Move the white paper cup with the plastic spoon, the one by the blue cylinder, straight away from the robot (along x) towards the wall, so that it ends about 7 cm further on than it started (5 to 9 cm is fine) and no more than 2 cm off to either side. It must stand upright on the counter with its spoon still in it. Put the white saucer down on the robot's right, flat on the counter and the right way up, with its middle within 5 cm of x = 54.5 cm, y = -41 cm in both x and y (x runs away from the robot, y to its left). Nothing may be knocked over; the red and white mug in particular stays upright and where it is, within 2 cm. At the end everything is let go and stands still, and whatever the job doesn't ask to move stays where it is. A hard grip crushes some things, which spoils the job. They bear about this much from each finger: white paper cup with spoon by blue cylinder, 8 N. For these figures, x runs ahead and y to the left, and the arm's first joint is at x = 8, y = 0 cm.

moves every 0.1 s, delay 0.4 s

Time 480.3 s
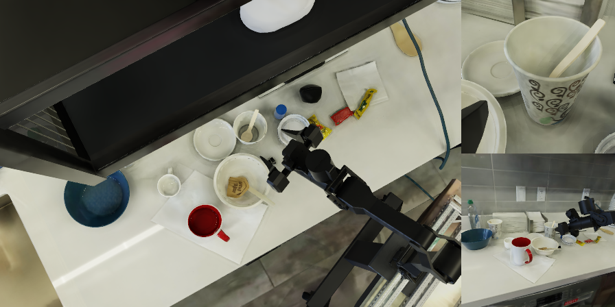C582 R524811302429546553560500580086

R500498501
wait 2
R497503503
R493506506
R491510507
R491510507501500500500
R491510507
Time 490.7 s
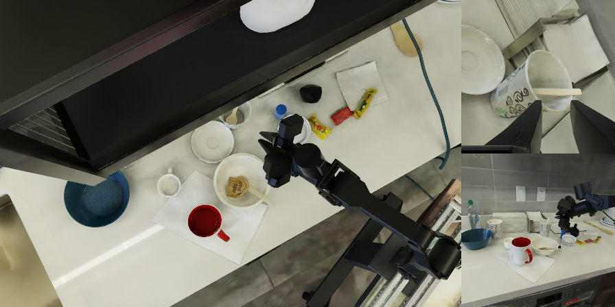C582 R516795303429548552498425566021

hold
hold
hold
hold
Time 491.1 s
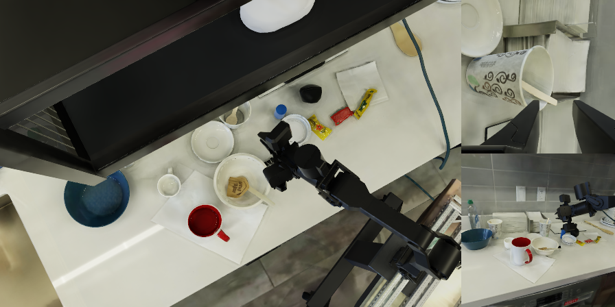C582 R516795303430549552470414541021

R498502501500499498500
R494508503501495493500
R488516504502491488500
R484524505502486483500
R483530506502482480500
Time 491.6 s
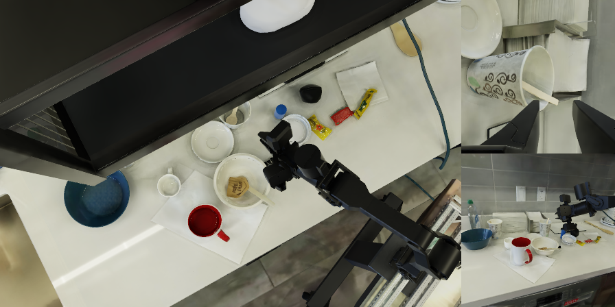C582 R516795303430549552471414542021

R482534506502479479500
R484538505501478479500
R486539503500476481500
R489537500500476483500
